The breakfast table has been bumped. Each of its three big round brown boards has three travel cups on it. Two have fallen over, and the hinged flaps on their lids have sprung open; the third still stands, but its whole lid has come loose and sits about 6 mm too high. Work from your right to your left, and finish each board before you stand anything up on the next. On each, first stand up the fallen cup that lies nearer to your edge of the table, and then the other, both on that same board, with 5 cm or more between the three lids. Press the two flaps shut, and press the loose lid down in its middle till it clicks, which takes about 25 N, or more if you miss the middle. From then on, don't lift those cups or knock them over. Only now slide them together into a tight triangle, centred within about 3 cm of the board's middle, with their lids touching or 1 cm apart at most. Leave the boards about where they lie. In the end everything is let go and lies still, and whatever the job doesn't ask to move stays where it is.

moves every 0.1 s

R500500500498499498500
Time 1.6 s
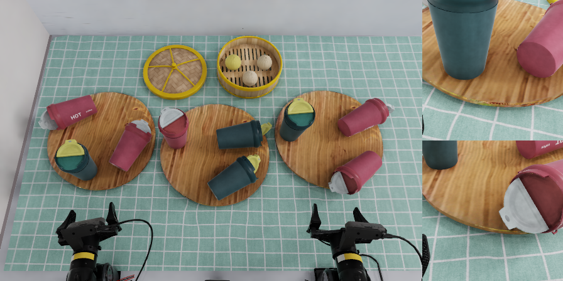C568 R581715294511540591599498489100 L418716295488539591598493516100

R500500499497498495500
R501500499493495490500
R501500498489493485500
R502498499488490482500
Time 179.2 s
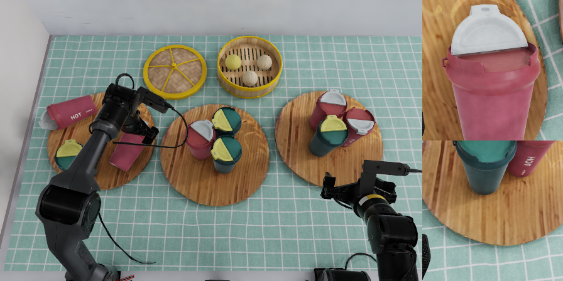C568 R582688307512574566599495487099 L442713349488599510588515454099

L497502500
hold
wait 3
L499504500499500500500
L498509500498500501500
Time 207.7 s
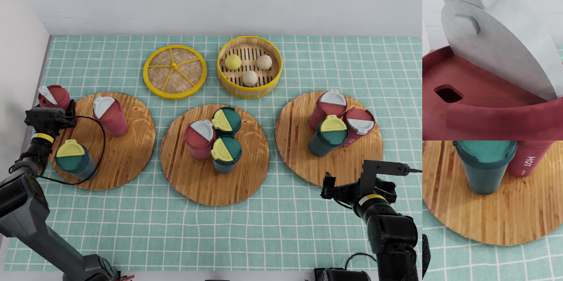C568 R582688307512574566599495487099 L383714378506519598600502494078

L509490506507506502490
L507490505506505502490
L505489503506504501490
L504490502505503501490
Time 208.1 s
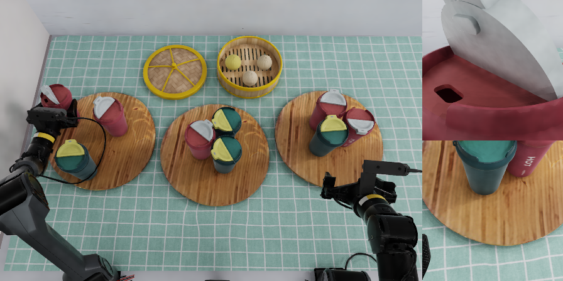C568 R582688307512574566599495487099 L384714378509517598600503491078

L504490502504502501490
L504490502504502501490
L503490502504502501490
L503490502504502501490
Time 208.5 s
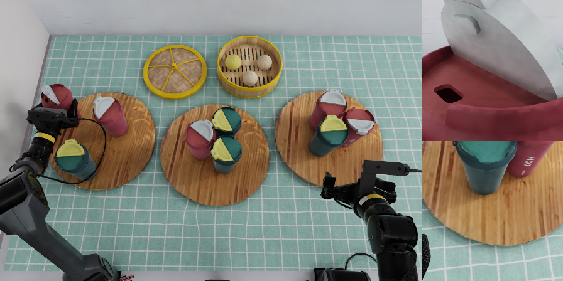C568 R582688307512574566599495487099 L384714379510516598599503490078

L502490501503501501490
L501492501
L500494501
L500495500
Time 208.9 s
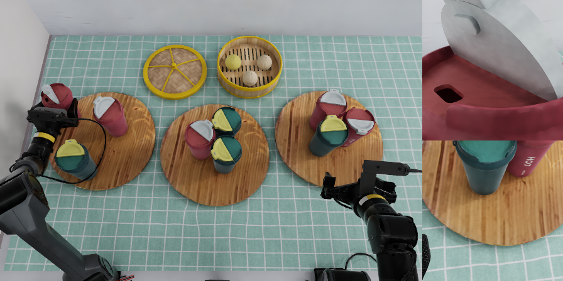C568 R582688307512574566599495487099 L385713379510515598599504489078

L500495500
L500496500
L500498500
hold
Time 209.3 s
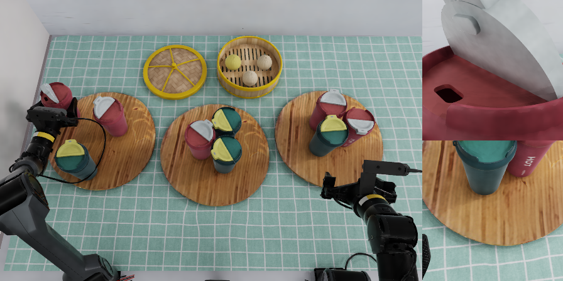C568 R582688307512574566599495487099 L385712379510514598599504489078

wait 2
L500501500
L500503500
L500506500
L500509501
L500510501
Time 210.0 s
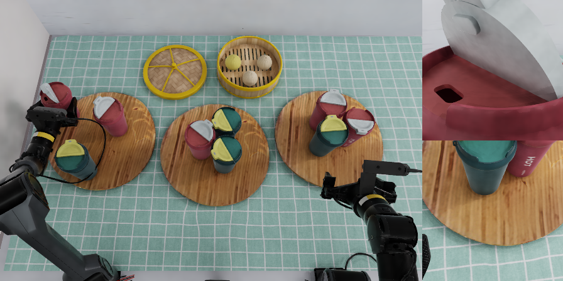C568 R582688307512574566599495487099 L385712379510513599599505489078

L501512500
L501512500
L501510500
L501510500
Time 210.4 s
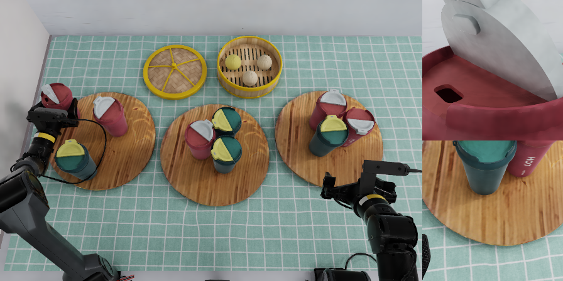C568 R582688307512574566599495487099 L384713379510513599599505489078

L502509500
L502508500
L502507500
L501508500
L501507500
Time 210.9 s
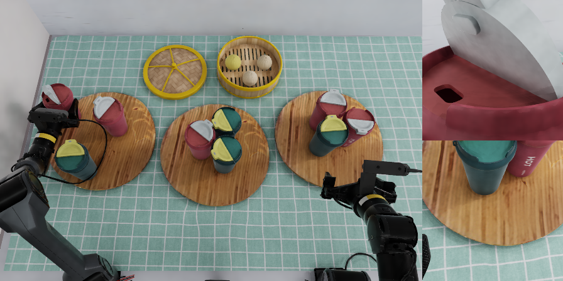C568 R582688307512574566599495487099 L385714379510513599599505489078

L501505499
L501504499
L501503499
L501503499
L500503499
L500503499
L500503500
L500503500
L501503499
L500502500
L500502500
L500502500
L500502500
L500502500
L500502500
L500502500500500499524
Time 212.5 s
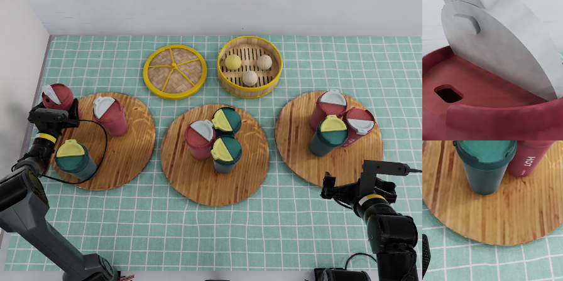C568 R582688307512574566599495487099 L385714379510513599599504489081

L500502500500500499524
L500502500500500500515
hold
hold
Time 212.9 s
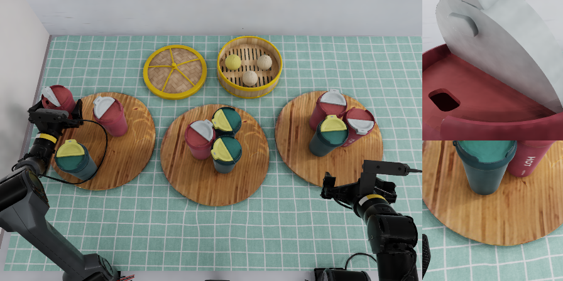C568 R582688307512574566599495487099 L385715379510513599599504489099

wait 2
L500497496
L499495492
L498488483498500499500
L497479475
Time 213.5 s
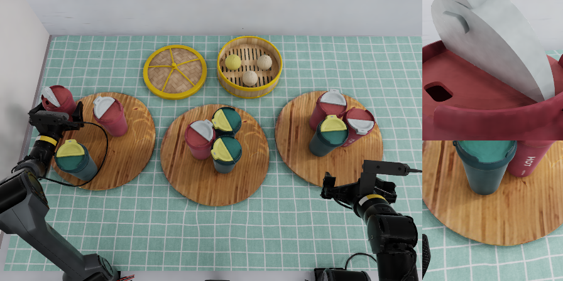C568 R582688307512574566599495487099 L386714376511514598599503489099

L496468470497498500500
L496463468496496501500
L499453485496489504500
L501447502496483507500
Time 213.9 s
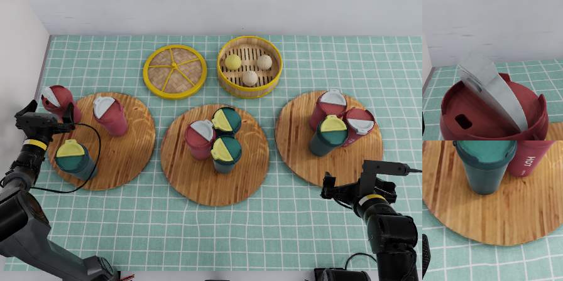C568 R582688307512574566599495487099 L385700369504516599600505495099

L503449508494479506500
L502453507492477504500
L501463501488479500500
L501473497485481497500
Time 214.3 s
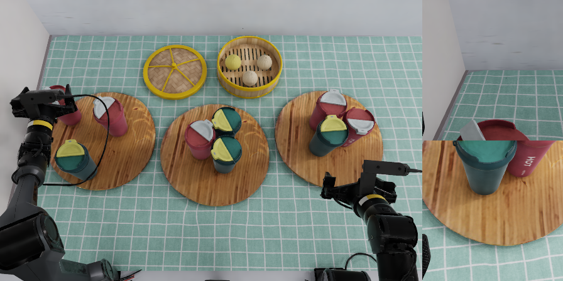C568 R582688307512574566599495487099 L388686372482526595598511516099

L504484494481485494500
L507491492479488493500
L509496491478492491500
L509499491478494491500
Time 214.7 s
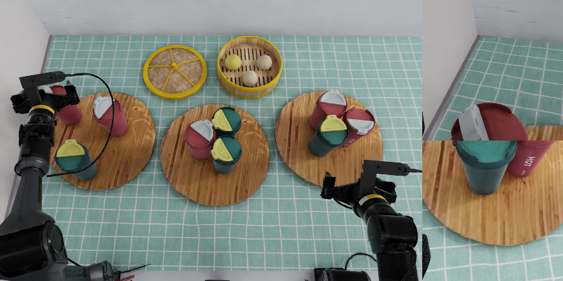C568 R582688307512574566599495487099 L390684370473548584596509526099

L510500493478497491500
L510503496477498490500
L507507498476498489500
L505508499476499489500
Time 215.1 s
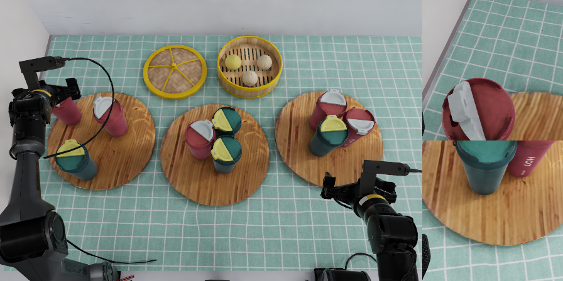C568 R582688307512574566599495487099 L393684370477569568596506527099

L499509500477498489500
L495509500479498489500
L493507499484498492500
L492506497488498494500
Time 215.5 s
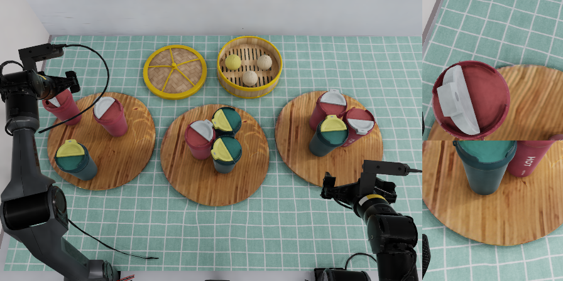C568 R582688307512574566599495487099 L392688372484584552596501528099

L491504497492498496500
L491503498493498497500
L491502498494498497500
L491503498494498497500
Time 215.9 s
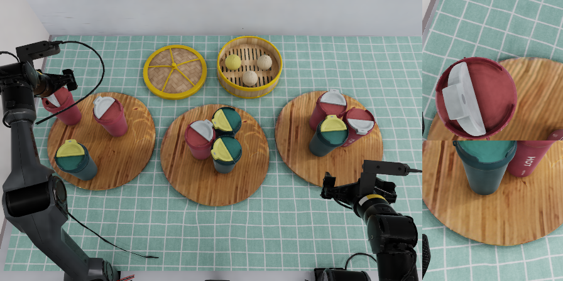C568 R582688307512574566599495487099 L390689373486588546596500530099

L492502497494498497500
L494500497496499498500
L496499496
L497497496
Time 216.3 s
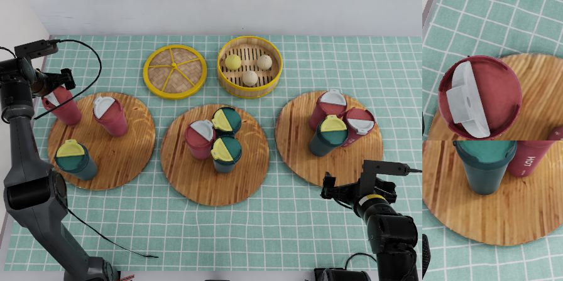C568 R582688307512574566599495487099 L389691373487589543595499530099

L498497496
L498497496
L498497496
L498497497
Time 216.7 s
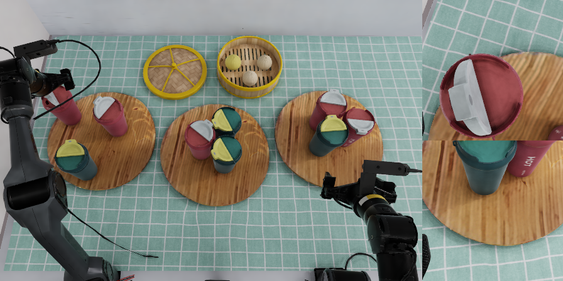C568 R582688307512574566599495487099 L389690373487590542595499530099

L498498498
hold
hold
hold
hold
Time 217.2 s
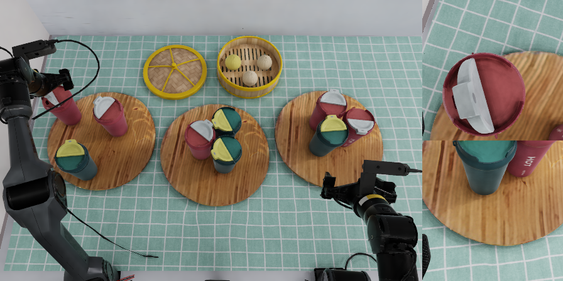C568 R582688307512574566599495487099 L388690372487590542595499531099

L500500501500500500460
L500500501500500500460
L499501503500500500460
L498504505500500500460
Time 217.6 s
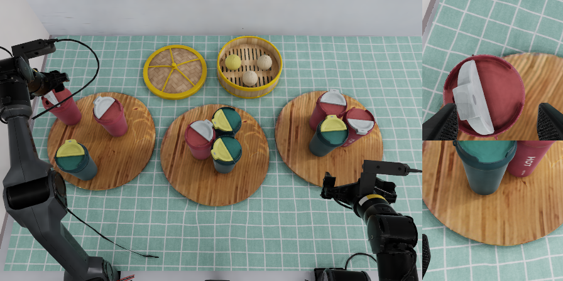C568 R582688307512574566599495487099 L388690373487590542595499531045

L497505506500500500460
L497505506499500500464
L497504506500499500480
L497505505
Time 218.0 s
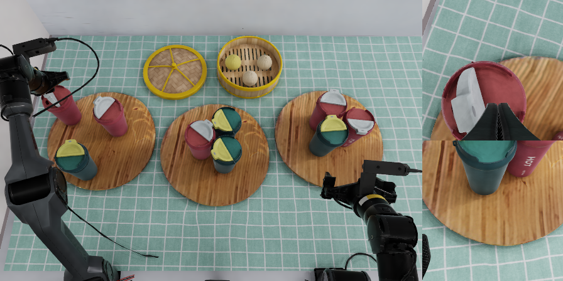C568 R582688307512574566599495487099 L387691374487590542595499531000

L497506504499500500500
L496506504
L493510502498500500500
L491515499496500500500
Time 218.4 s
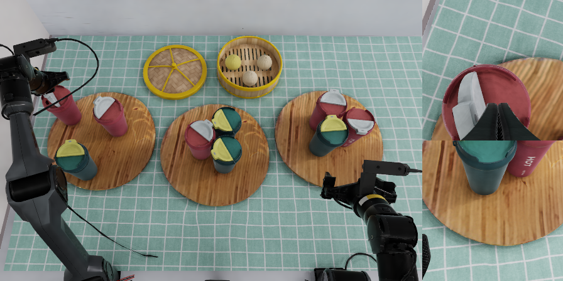C568 R582688307512574566599495487099 L386693375487590541595500531000

L487520496496500500500
L485524492496500499500
L486526493496500499500
L487526496497500499500
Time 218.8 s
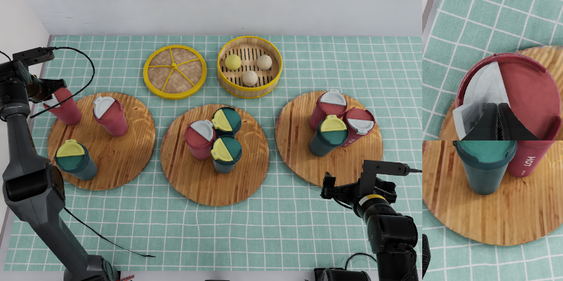C568 R582688307512574566599495487099 L382701373488593536595500531000

L492520500497500499500
L495518502497500499500
L498513503
L499511501
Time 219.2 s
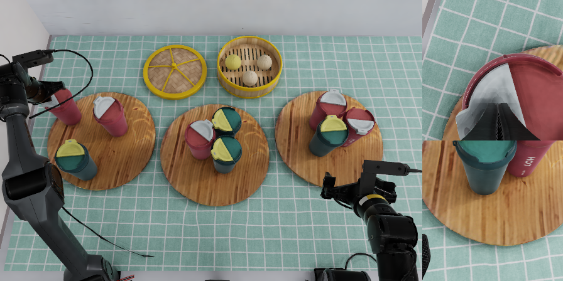C568 R582688307512574566599495487099 L380703373488593535595500531000

L499511500
L500512500
L499512500
L499511500
L500502500499500500500
L500492499501500500500
L513481491501501501500
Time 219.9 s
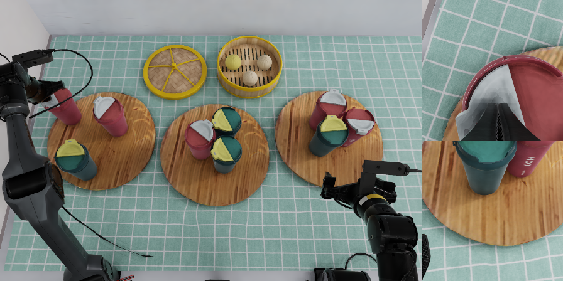C568 R582688307512574566599495487099 L380703373489593535595500531000

L525470483501503501500
L535470478500505501500
L541471478500506501500
L542477478499506501500
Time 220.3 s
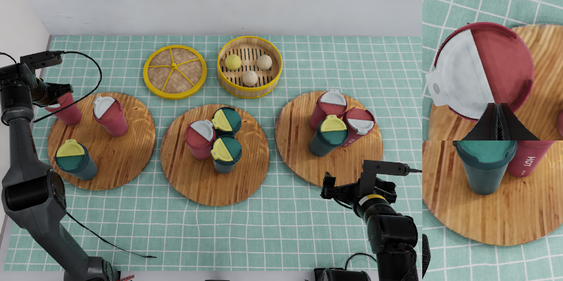C568 R582688307512574566599495487099 L390697367491594534597500525000

L529483484499504501500
L529483485500505501500
L532482484501506501500
L539481481502507502500
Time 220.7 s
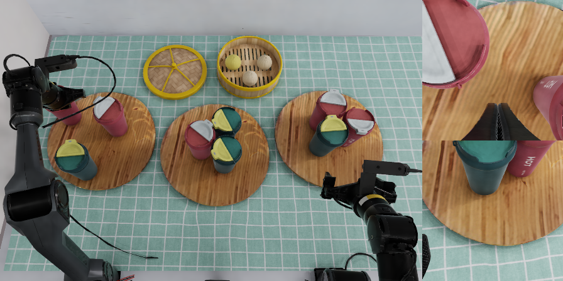C568 R582688307512574566599495487099 L401695362494595532598500518000

L529482486502505502500
L530482490503505502500
L531482492504506501500
L533482492504506501500
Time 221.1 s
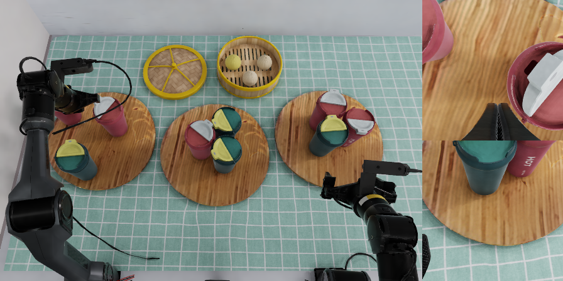C568 R582688307512574566599495487099 L412693359496595532599500511000

L530483493504506501500
L525487496504505501500
L520491498503504501500
L516492500503503501500
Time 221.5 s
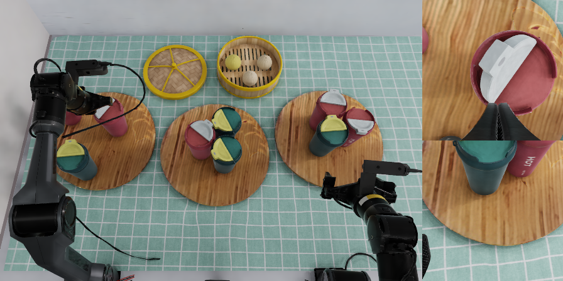C568 R582688307512574566599495487099 L420692358499595532600499505000

L513492501503502501500
L511492501503502501500
L509492501503501501500
L509493501503501501500
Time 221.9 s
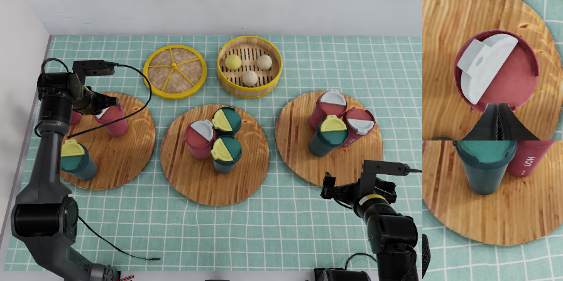C568 R582688307512574566599495487099 L423692358500595532600499502000

L509494501503501501500
L508494501503501501500
L504494501
L502493501503500501500
